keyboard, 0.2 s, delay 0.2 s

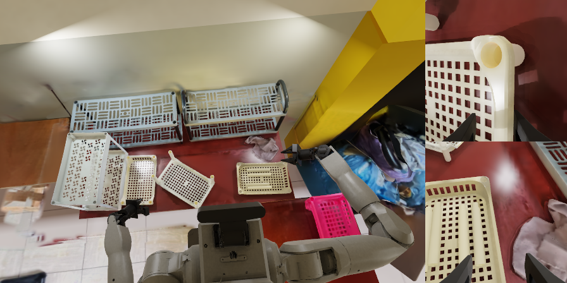R 374 1241 435, -83 54 11, 13 1 99, 42. L -426 1397 212, 29 80 53, 2 55 -84, 31. Camera 1431, -1 92 39, 100 1 0

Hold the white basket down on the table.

R> a14 f1 s9 i3 j2 z2 L> r2 w1
